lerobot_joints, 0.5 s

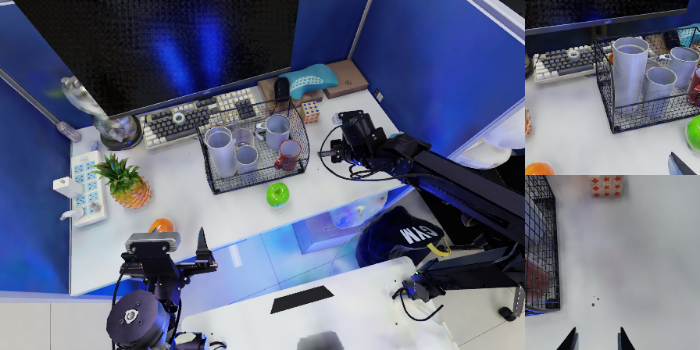R joints 24 87 72 -36 20 22, 397 -191 177, 65 -8 -76, -10 -99 2, 22. L joints -17 24 41 -34 -4 -1, 227 252 278, 93 -21 -31, -21 -98 1, 87. Camera 67 120 773, 44 -11 -89, -24 -97 0
{"right_j1.pos": 24.1, "right_j2.pos": 87.3, "right_j3.pos": 71.5, "right_j4.pos": -35.6, "right_j5.pos": 19.8, "right_j6.pos": 22.2, "right_grip.pos": 25, "left_j1.pos": -16.8, "left_j2.pos": 23.6, "left_j3.pos": 41.1, "left_j4.pos": -33.9, "left_j5.pos": -3.8, "left_j6.pos": -0.6, "left_grip.pos": 99}

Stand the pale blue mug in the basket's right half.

{"right_j1.pos": -6.2, "right_j2.pos": 78.4, "right_j3.pos": 57.6, "right_j4.pos": -27.0, "right_j5.pos": -11.1, "right_j6.pos": -13.4, "right_grip.pos": 28, "left_j1.pos": -16.8, "left_j2.pos": 23.6, "left_j3.pos": 41.1, "left_j4.pos": -33.9, "left_j5.pos": -3.8, "left_j6.pos": -0.6, "left_grip.pos": 100}
